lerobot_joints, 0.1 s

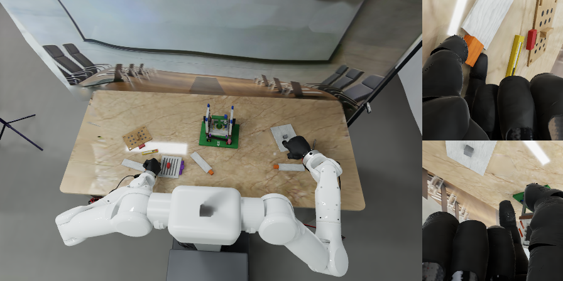R joints -122 -45 124 -115 -51 -40 16, 376 -362 212, 9 44 -89, -97 -16 -18, 24, tips 9 -129 187, 11 -163 188, -3 -130 114, 11 -124 105, 25 -126 96. L joints 109 -26 -55 -111 102 16 -21, 330 343 6, 12 46 -88, 96 -27 -1, 15, tips -10 144 198, -11 157 185, -25 138 99, -4 131 97, 12 130 94. Camera -166 -34 1308, 47 3 -88, 5 -100 -1
{"right_j1.pos": -122.3, "right_j2.pos": -45.1, "right_j3.pos": 123.6, "right_j4.pos": -114.6, "right_j5.pos": -50.7, "right_j6.pos": -39.7, "right_j7.pos": 16.5, "right_grip.pos": 24, "right_thumb_x.pos": 8.6, "right_thumb_y.pos": -129.3, "right_thumb_z.pos": 186.9, "right_index_x.pos": 10.7, "right_index_y.pos": -162.6, "right_index_z.pos": 187.8, "right_middle_x.pos": -3.4, "right_middle_y.pos": -130.3, "right_middle_z.pos": 114.1, "right_ring_x.pos": 11.1, "right_ring_y.pos": -123.9, "right_ring_z.pos": 105.2, "right_little_x.pos": 25.0, "right_little_y.pos": -126.5, "right_little_z.pos": 96.4, "left_j1.pos": 108.6, "left_j2.pos": -25.8, "left_j3.pos": -55.3, "left_j4.pos": -110.9, "left_j5.pos": 101.8, "left_j6.pos": 16.0, "left_j7.pos": -20.8, "left_grip.pos": 15, "left_thumb_x.pos": -9.7, "left_thumb_y.pos": 144.0, "left_thumb_z.pos": 197.9, "left_index_x.pos": -10.8, "left_index_y.pos": 156.7, "left_index_z.pos": 184.7, "left_middle_x.pos": -24.7, "left_middle_y.pos": 138.2, "left_middle_z.pos": 98.8, "left_ring_x.pos": -3.8, "left_ring_y.pos": 130.5, "left_ring_z.pos": 97.4, "left_little_x.pos": 11.7, "left_little_y.pos": 129.6, "left_little_z.pos": 93.7}

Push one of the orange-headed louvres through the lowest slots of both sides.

{"right_j1.pos": -122.3, "right_j2.pos": -45.1, "right_j3.pos": 123.5, "right_j4.pos": -114.6, "right_j5.pos": -50.7, "right_j6.pos": -39.7, "right_j7.pos": 16.5, "right_grip.pos": 27, "right_thumb_x.pos": 9.4, "right_thumb_y.pos": -130.1, "right_thumb_z.pos": 186.3, "right_index_x.pos": 10.8, "right_index_y.pos": -162.5, "right_index_z.pos": 187.7, "right_middle_x.pos": -3.4, "right_middle_y.pos": -130.3, "right_middle_z.pos": 114.1, "right_ring_x.pos": 11.1, "right_ring_y.pos": -123.9, "right_ring_z.pos": 105.2, "right_little_x.pos": 24.9, "right_little_y.pos": -126.5, "right_little_z.pos": 96.4, "left_j1.pos": 109.7, "left_j2.pos": -22.6, "left_j3.pos": -56.5, "left_j4.pos": -114.5, "left_j5.pos": 99.6, "left_j6.pos": 16.1, "left_j7.pos": -22.5, "left_grip.pos": 0, "left_thumb_x.pos": -9.9, "left_thumb_y.pos": 144.2, "left_thumb_z.pos": 197.8, "left_index_x.pos": -11.0, "left_index_y.pos": 157.0, "left_index_z.pos": 184.8, "left_middle_x.pos": -24.7, "left_middle_y.pos": 138.2, "left_middle_z.pos": 98.8, "left_ring_x.pos": -3.8, "left_ring_y.pos": 130.5, "left_ring_z.pos": 97.4, "left_little_x.pos": 11.7, "left_little_y.pos": 129.6, "left_little_z.pos": 93.7}
